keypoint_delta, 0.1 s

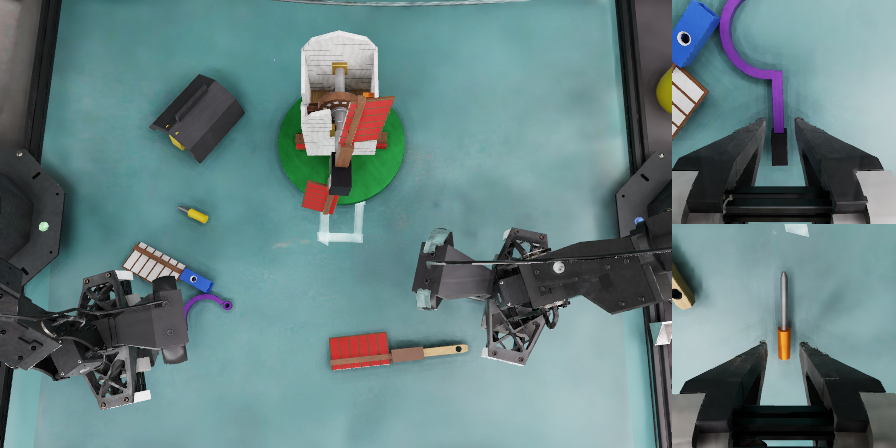R 201 763 64, 6 100 -2, 23 0 97, 23. L -249 764 23, 23 97 5, 22 0 -98, 20. Camera 786, -2 98 22, 100 2 0

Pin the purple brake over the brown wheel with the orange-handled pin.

R503508498503500506500500497 L502506503500500505501500496
